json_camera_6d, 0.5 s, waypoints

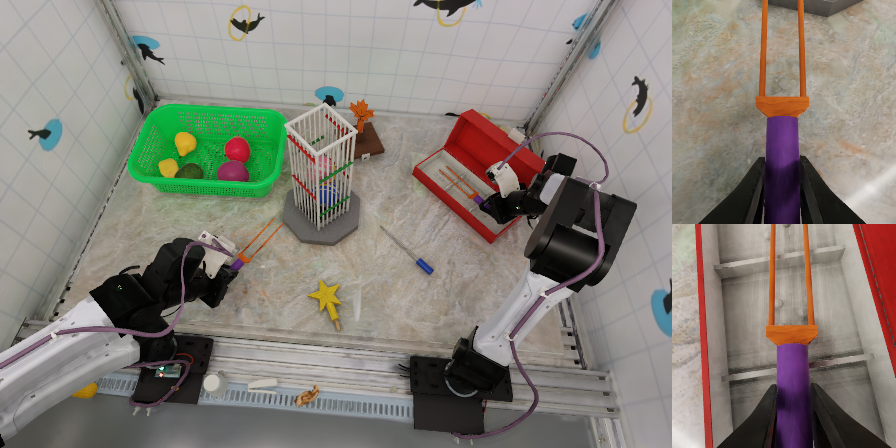R 377 -48 962, -34 -1 94, 86 -41 31, 18. L -228 103 823, 39 -9 92, 81 50 -30, 18. Camera 829, 2 -52 -85
{"right": {"position": [0.377, -0.048, 0.962], "rotation": [-0.386, -0.911, -0.146, 0.858, -0.412, 0.307], "gripper": 0.018}, "left": {"position": [-0.228, 0.103, 0.823], "rotation": [0.435, -0.860, -0.268, 0.810, 0.503, -0.301], "gripper": 0.018}}

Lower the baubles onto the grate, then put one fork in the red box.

{"right": {"position": [0.377, -0.047, 0.962], "rotation": [-0.383, -0.913, -0.143, 0.858, -0.409, 0.310], "gripper": 0.000}, "left": {"position": [-0.217, 0.108, 0.799], "rotation": [0.080, -0.981, -0.174, 0.994, 0.092, -0.063], "gripper": 0.000}}
